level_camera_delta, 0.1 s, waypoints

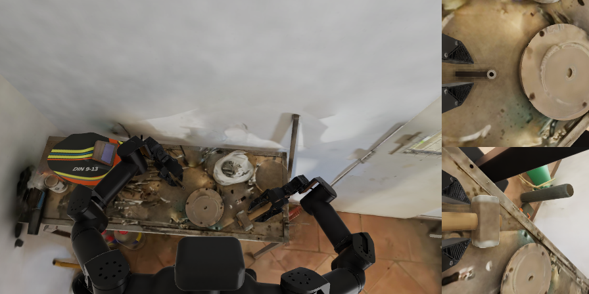R 163 1251 252, -65 67 -36, -49 0 87, 47. L -180 1266 405, 26 93 -25, -69 0 -73, 26. Camera 1282, 1 91 41, 100 -2 0

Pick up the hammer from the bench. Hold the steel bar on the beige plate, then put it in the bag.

R500500500500499500498 L500500500500500500501
